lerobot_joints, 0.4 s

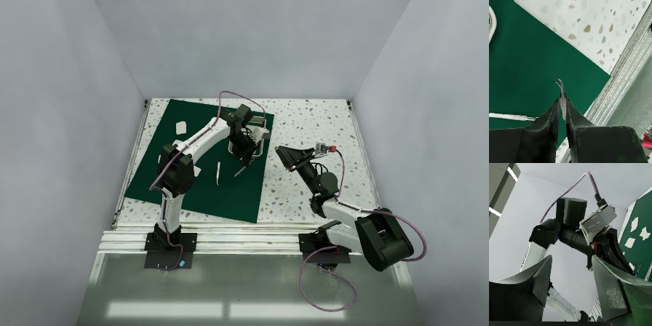R joints 23 66 11 73 -12 83, 276 -114 267, 78 54 30, 36 0 -93, 54. L joints -36 119 109 -69 29 20, 291 7 134, -16 -47 -87, -82 -43 38, 8. Camera -167 14 962, 49 0 -87, 1 -100 0
{"right_j1.pos": 23.2, "right_j2.pos": 65.9, "right_j3.pos": 11.3, "right_j4.pos": 72.9, "right_j5.pos": -11.8, "right_j6.pos": 82.6, "right_grip.pos": 62, "left_j1.pos": -36.0, "left_j2.pos": 119.3, "left_j3.pos": 108.9, "left_j4.pos": -69.2, "left_j5.pos": 29.2, "left_j6.pos": 19.7, "left_grip.pos": 9}

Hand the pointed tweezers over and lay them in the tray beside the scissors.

{"right_j1.pos": 31.4, "right_j2.pos": 69.5, "right_j3.pos": 11.3, "right_j4.pos": 74.6, "right_j5.pos": -6.9, "right_j6.pos": 92.1, "right_grip.pos": 63, "left_j1.pos": -29.9, "left_j2.pos": 111.5, "left_j3.pos": 108.8, "left_j4.pos": -68.0, "left_j5.pos": 45.1, "left_j6.pos": 4.6, "left_grip.pos": 0}
